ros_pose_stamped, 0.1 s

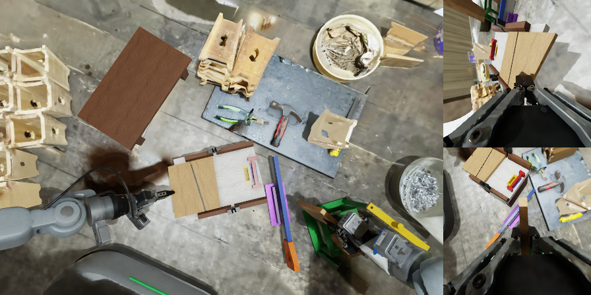R 425 -349 273, 8 39 -92, 96 -27 -3, 12. L 301 76 158, 46 -64 -61, -58 30 -75, 0. Camera 423 -39 1003, 8 4 -100, 41 -91 0
right_pose: {position: {x: 0.4253, y: -0.3491, z: 0.2733}, orientation: {x: -0.782, y: -0.590, z: -0.150, w: 0.135}}
right_gripper: {position: 0.0120}
left_pose: {position: {x: 0.3007, y: 0.0765, z: 0.1577}, orientation: {x: -0.401, y: 0.804, z: -0.433, w: 0.070}}
left_gripper: {position: 0.0000}

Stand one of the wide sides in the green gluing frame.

right_pose: {position: {x: 0.4361, y: -0.4192, z: 0.2666}, orientation: {x: -0.850, y: -0.497, z: -0.132, w: 0.112}}
right_gripper: {position: 0.0000}
left_pose: {position: {x: 0.2858, y: 0.0992, z: 0.1402}, orientation: {x: -0.319, y: 0.861, z: -0.379, w: 0.111}}
